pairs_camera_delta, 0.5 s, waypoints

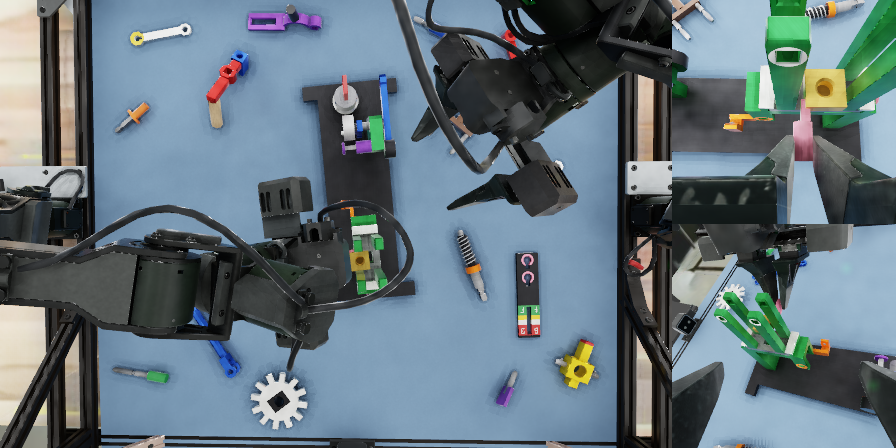R 107 -59 439, -60 49 64, -38 -87 31, 80. L -11 38 542, 54 -8 84, 11 99 2, 11. Camera 697, -3 2 -100

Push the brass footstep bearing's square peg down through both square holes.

R: position x=+0 y=+0 z=+0 rotation rx=-0.1 ry=+0.0 rz=+0.0 | L: position x=+9 y=-1 z=+2 rotation rx=+0.6 ry=+0.0 rz=+0.0 grip=-11
